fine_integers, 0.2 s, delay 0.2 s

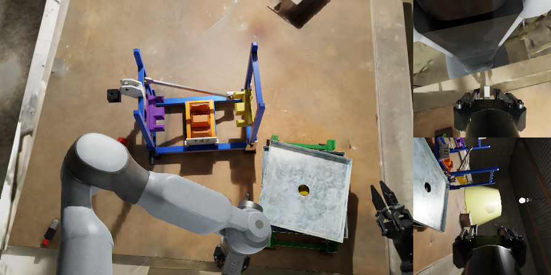R 376 -330 234, 91 41 0, 4 -10 99, 41. L 166 2 4, -29 7 -96, 22 97 1, 32. Camera 156 56 1149, 32 3 -95, 8 -100 0
37616,-32987,23407,10716,14842,15878,4074,16574,235,421,-3173,-28262,-557,3171

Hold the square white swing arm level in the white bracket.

37633,-32971,23411,10713,14846,15892,4076,16568,203,416,-3152,-28262,-562,0
